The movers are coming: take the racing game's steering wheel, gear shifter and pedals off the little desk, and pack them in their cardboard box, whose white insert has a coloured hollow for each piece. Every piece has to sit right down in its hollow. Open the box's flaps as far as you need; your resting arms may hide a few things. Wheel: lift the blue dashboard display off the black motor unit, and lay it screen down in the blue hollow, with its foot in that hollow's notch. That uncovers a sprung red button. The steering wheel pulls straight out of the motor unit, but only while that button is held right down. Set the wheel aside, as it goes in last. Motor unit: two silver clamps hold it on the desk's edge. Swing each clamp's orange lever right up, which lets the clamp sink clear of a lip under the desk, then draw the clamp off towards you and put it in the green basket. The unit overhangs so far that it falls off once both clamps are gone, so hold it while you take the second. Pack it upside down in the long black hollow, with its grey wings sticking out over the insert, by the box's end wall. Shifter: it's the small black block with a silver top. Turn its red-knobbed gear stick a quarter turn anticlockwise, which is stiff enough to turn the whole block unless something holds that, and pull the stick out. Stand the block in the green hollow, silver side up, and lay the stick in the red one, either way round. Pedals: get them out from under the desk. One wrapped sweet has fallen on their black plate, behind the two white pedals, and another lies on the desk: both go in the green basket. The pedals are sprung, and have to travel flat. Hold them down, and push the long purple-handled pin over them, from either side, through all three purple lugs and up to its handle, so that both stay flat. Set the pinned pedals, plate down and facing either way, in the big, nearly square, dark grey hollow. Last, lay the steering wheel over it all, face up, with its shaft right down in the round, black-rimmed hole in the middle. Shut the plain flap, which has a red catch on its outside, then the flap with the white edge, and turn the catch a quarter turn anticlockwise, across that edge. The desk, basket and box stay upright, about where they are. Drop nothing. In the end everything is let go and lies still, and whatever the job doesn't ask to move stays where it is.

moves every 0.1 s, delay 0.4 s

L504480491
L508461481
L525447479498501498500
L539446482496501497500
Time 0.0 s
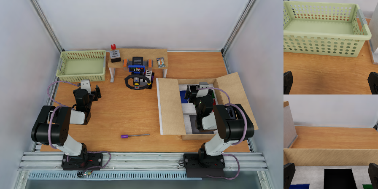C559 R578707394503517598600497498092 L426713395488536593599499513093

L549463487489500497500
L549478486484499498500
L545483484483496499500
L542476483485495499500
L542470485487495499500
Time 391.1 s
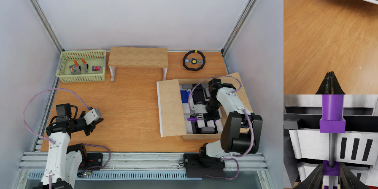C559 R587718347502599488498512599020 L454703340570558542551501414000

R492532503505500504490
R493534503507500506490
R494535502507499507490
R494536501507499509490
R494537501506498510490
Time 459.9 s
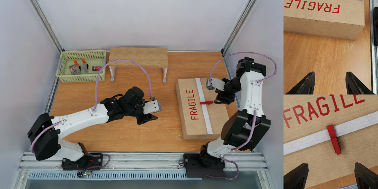C559 R593688364477597511531497595059 L519691341575565512517499401039

R492498500498510507500
R492498500498510507500
R493498500498510507500
R493498500498510507500
R492498500498510507500
R492498500498510507500
R492498500498510507500
R493498500498510507500
R493498500498510507500
R493499500498510506500
R494499500498509506500
R495499500498509505500
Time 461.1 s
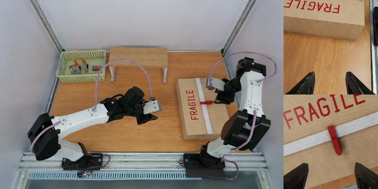C559 R593688364476596511532497595059 L519691341575565512517499401039

R495499499498508505500
R495499499498508505500
R495499499498508505500
R495499499498508505500
R495499499498508505500
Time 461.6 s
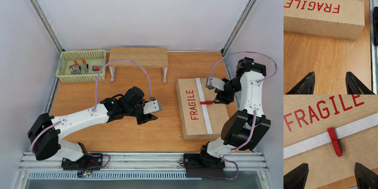C559 R592688364475596511533498594059 L519691341575565512517499401039

R495499499498508505500
R496499499498507504500
R497500499498506503500
R498500499499504502500
R499500500499503501500
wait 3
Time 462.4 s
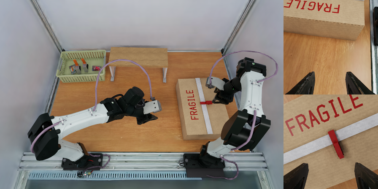C559 R591688364472595511538500592059 L519691341575565512517499401039

hold
hold
hold
hold
hold
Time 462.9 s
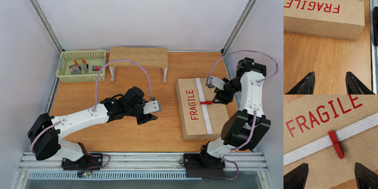C559 R591687364472595511540501592059 L519691341575565512517499401039

hold
hold
hold
hold
hold
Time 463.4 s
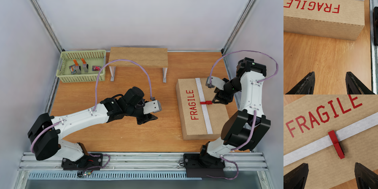C559 R591687364472595511540501592059 L519691341575565512517499401039

done
